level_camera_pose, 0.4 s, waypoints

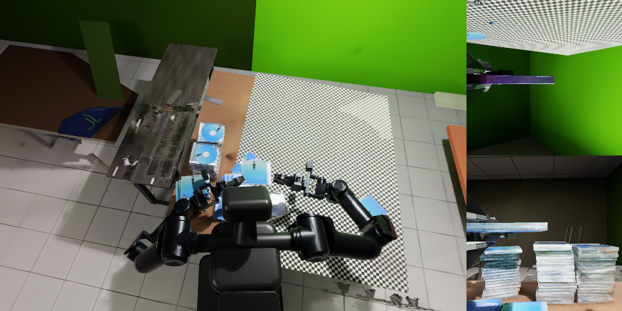R 200 1131 511, -97 0 24, 0 100 0, 24. L 30 1126 501, 90 -1 44, 0 -100 -1, 10. Camera 1365, -1 87 49, 100 1 0
R550783378403500524500600500024 L507782375590499544500400499010

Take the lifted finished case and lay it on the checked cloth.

R548783378403500524500600500024 L508783375590500544500400500000
